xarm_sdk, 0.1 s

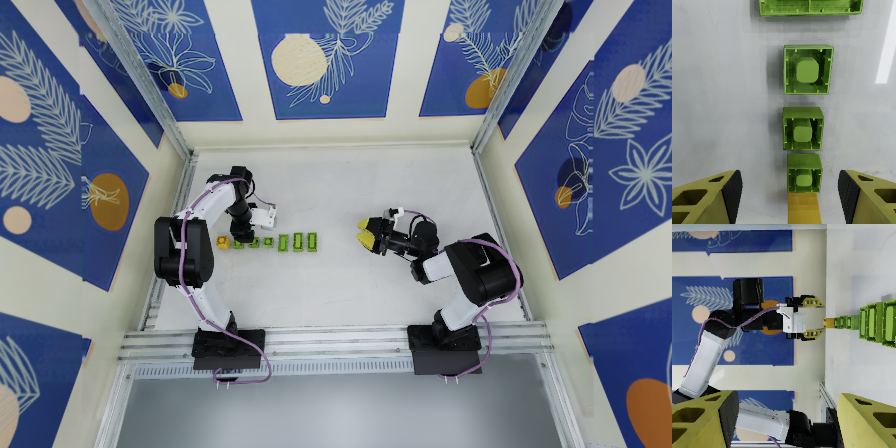R 277 -74 164, 36 93 -1, -2 0 -100, 54. L 335 271 77, 2 0 -100, -100 1 -2, 54. Camera -167 -5 965, 51 0 -86, -2 -100 -1
right.set_servo_cartesian([276.9, -74.3, 164.5, -90.7, 1.2, -20.9])
right.set_gripper_position(489)
left.set_servo_cartesian([335.0, 271.2, 76.8, -179.1, 0.1, -90.8])
left.set_gripper_position(495)

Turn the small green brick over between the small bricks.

right.set_servo_cartesian([276.9, -74.3, 164.6, -90.7, 1.2, -20.9])
right.set_gripper_position(490)
left.set_servo_cartesian([322.5, 272.3, 96.4, -180.5, 0.5, -91.2])
left.set_gripper_position(497)
